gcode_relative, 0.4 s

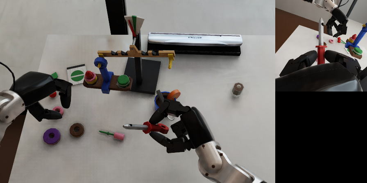R 260 -40 96, 9 96 -26, 95 0 32, 15, tips -12 67 124, -12 90 121, -48 37 56. L 332 171 54, -26 -47 -84, 82 -56 6, 16, tips 21 73 120, 24 96 125, 51 42 48. Camera -3 -26 708, 50 2 -87, -2 -100 -4

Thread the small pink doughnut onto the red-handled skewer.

T1 G91 G1 X0.1 Y0.4 Z0.0 A0.0 B0.0 C0.0 S0.0
T2 G91 G1 X7.1 Y8.7 Z-5.3 A4.8 B-1.0 C1.1 S23.5
